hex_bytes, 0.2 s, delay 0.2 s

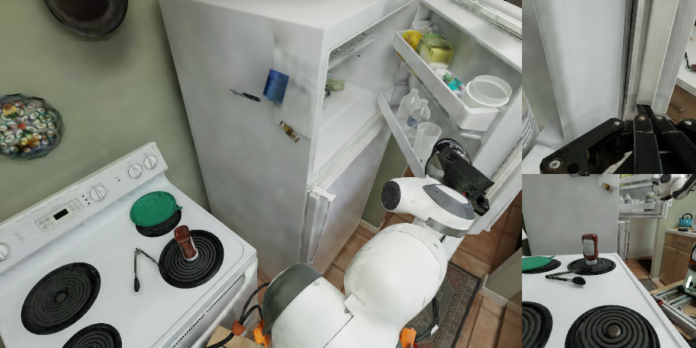R 601 598 520, 92 30 25, 27 -1 -96, 0. Camera 965, -2 70 72, 100 2 0

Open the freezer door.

82481C8427ED8087FEFFD
